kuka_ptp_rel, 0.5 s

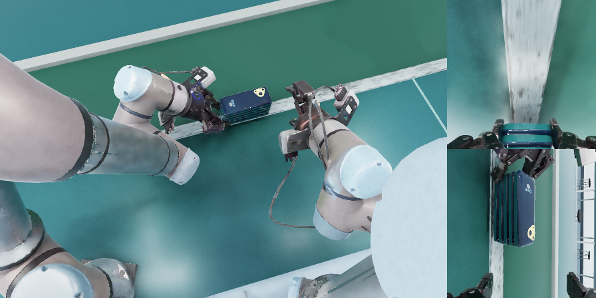R joints 85 -77 153 -218 -69 75, 467 -118 135, 77 28 -57, 54 20 82, 87. L joints 60 -63 133 -192 -114 33, 480 58 32, 22 -60 -77, 94 35 0, 58. Camera 77 -2 765, 38 6 -92, 9 -100 -3

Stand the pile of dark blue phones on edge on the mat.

R: PTP_REL {A1 1.44, A2 2.90, A3 -0.14, A4 -6.68, A5 -0.28, A6 2.22}
R: GRIP(87.3)
L: PTP_REL {A1 0.38, A2 -1.40, A3 -0.60, A4 2.14, A5 -0.21, A6 0.36}
L: GRIP(40.1)
